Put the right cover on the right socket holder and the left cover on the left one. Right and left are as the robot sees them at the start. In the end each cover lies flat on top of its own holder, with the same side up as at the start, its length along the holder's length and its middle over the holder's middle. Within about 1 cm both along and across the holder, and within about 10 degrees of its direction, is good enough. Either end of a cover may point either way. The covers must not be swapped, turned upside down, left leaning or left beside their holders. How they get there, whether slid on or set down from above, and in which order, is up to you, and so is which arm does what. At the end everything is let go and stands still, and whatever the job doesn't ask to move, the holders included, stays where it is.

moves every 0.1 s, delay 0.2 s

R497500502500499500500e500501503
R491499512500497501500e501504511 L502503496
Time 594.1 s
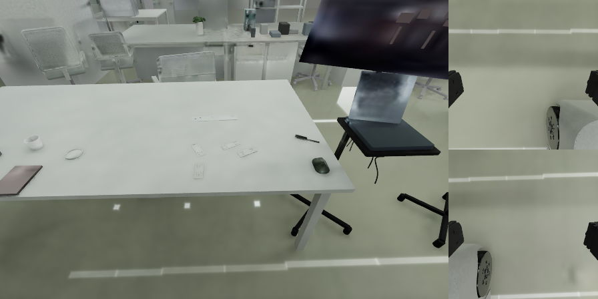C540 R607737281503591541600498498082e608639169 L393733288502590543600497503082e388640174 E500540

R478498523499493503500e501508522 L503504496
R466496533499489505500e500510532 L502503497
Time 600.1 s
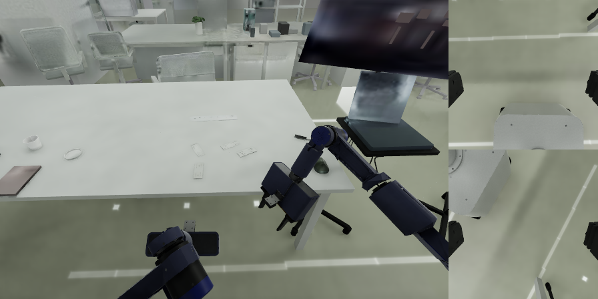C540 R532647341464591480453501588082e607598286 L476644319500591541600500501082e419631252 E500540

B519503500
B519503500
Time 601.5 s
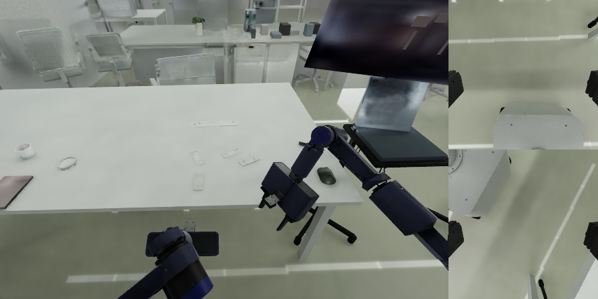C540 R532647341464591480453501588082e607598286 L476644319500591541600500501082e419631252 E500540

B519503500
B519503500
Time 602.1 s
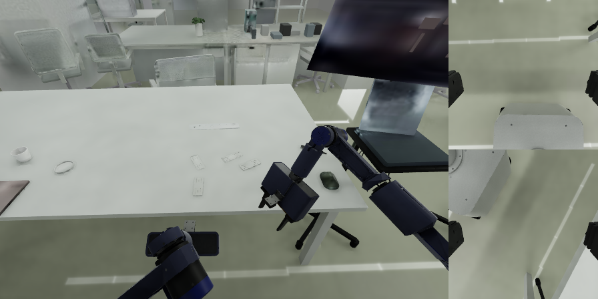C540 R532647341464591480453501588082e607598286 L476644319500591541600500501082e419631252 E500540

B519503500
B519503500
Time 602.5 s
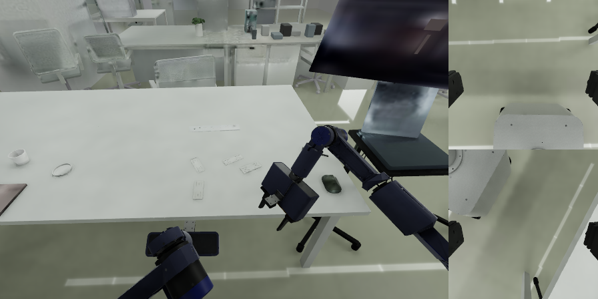C540 R532647341464591480453501588082e607598286 L476644319500591541600500501082e419631252 E500540

B519503500
B519502500
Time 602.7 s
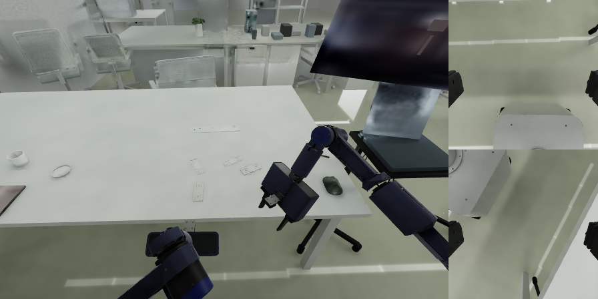C540 R532647341464591480453501588082e607598286 L476644319500591541600500501082e419631252 E500540

B519502500
B519502500
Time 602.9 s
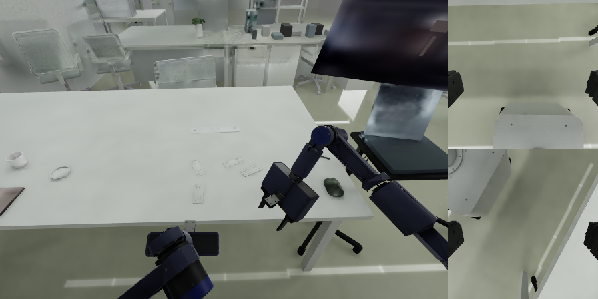C540 R532647341464591480453501588082e607598286 L476644319500591541600500501082e419631252 E500540

B519503500
B519503500
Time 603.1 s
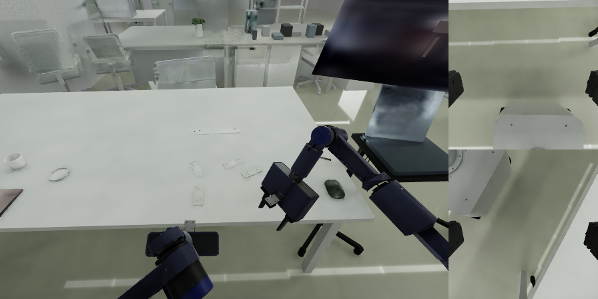C540 R532647341464591480453501588082e607598286 L476644319500591541600500501082e419631252 E500540

B519503500
B519503500
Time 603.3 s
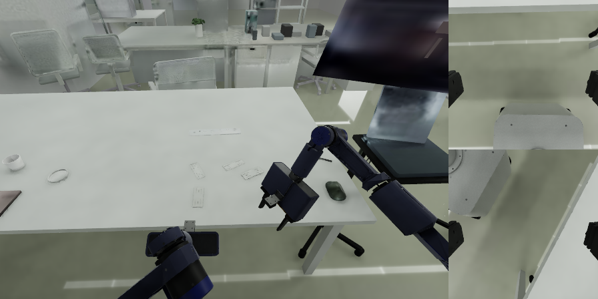C540 R532647341464591480453501588082e607598286 L476644319500591541600500501082e419631252 E500540

B519503500
B519503500
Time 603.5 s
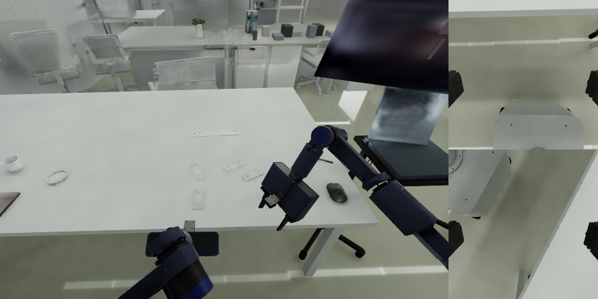C540 R532647341464591480453501588082e607598286 L476644319500591541600500501082e419631252 E500540

B519503500
B519503500
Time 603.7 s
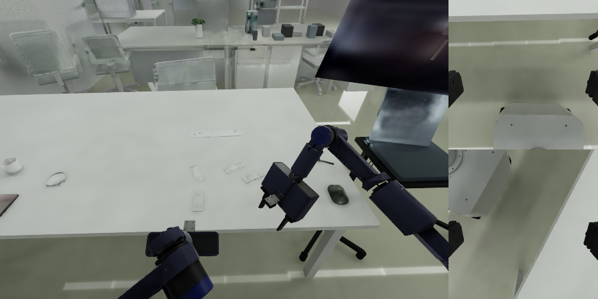C540 R532647341464591480453501588082e607598286 L476644319500591541600500501082e419631252 E500540

B519503500
B519503500
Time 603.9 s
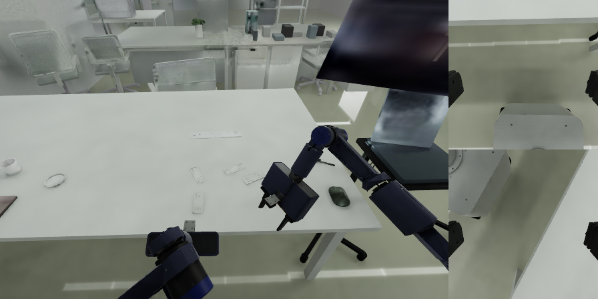C540 R532647341464591480453501588082e607598286 L476644319500591541600500501082e419631252 E500540

B519503500
B518503500
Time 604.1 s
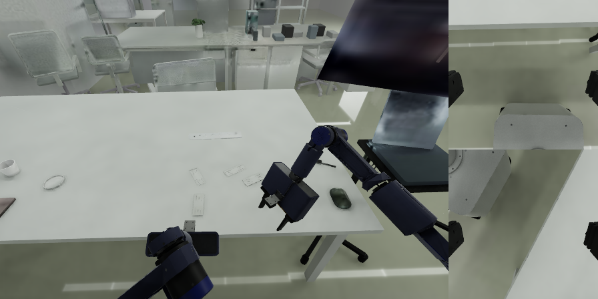C540 R532647341464591480453501588082e607598286 L476644319500591541600500501082e419631252 E500540

B518503500
B518502500
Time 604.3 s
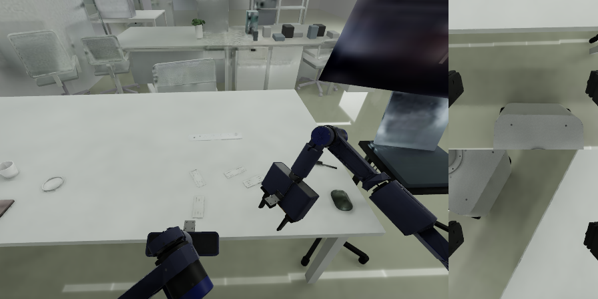C540 R532647341464591480453501588082e607598286 L476644319500591541600500501082e419631252 E500540

B519502500
B519502500
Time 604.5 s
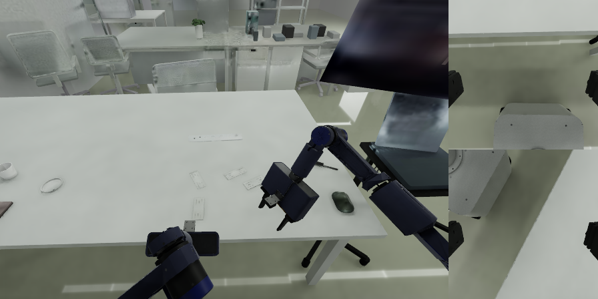C540 R532647341464591480453501588082e607598286 L476644319500591541600500501082e419631252 E500540

B519503500
B519503500
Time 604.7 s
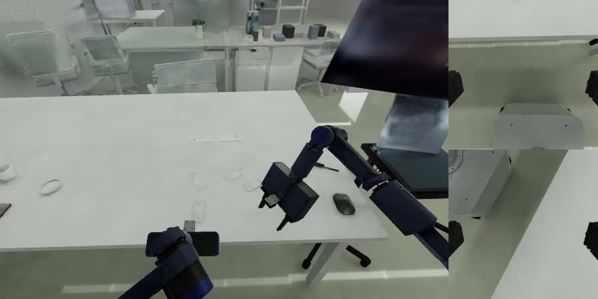C540 R532647341464591480453501588082e607598286 L476644319500591541600500501082e419631252 E500540

B519503500
B519503500
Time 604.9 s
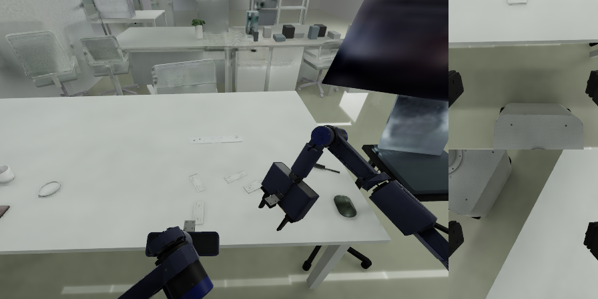C540 R532647341464591480453501588082e607598286 L476644319500591541600500501082e419631252 E500540

B519503500
B519503500
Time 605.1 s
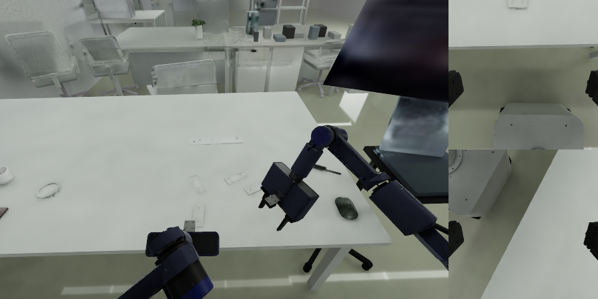C540 R532647341464591480453501588082e607598286 L476644319500591541600500501082e419631252 E500540

B519503500
B519503500
